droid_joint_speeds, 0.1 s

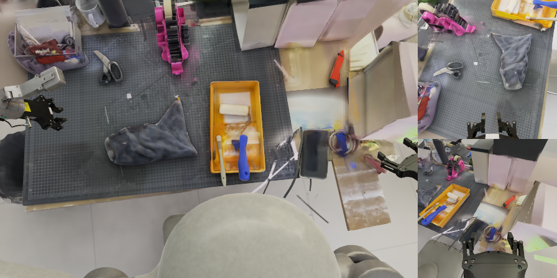R joints -70 30 83 -127 50 34 54, 253 -441 271, 78 29 -56, 36 -93 1, 69. L joints -124 66 137 -74 -42 11 -70, 457 408 197, 15 -34 -93, -95 -30 -5, 24. Camera 116 30 1066, 26 -3 -97, -10 -99 0

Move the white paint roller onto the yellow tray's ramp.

[0.00, 0.00, 0.00, 0.00, 0.00, 0.00, 0.00, 0.00, -0.09, 0.28, 0.09, 0.12, -0.15, 0.08, -0.04, 0.64]
